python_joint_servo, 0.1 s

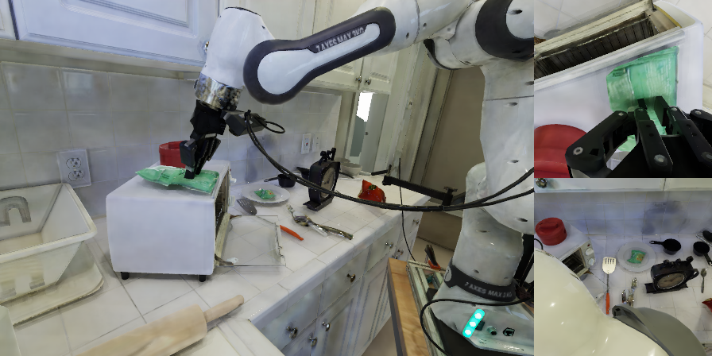R joints -3 11 19 -106 -10 134 20, 665 170 239, 31 3 -95, -3 100 2, 18. Camera 327 658 424, 29 -91 -30, -94 -33 7
arm.servo_j([-0.049, 0.184, 0.335, -1.845, -0.180, 2.331, 0.357])
arm.gripper.move(0.018)

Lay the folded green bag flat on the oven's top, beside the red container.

arm.servo_j([-0.039, 0.262, 0.328, -1.757, -0.199, 2.284, 0.378])
arm.gripper.move(0.000)
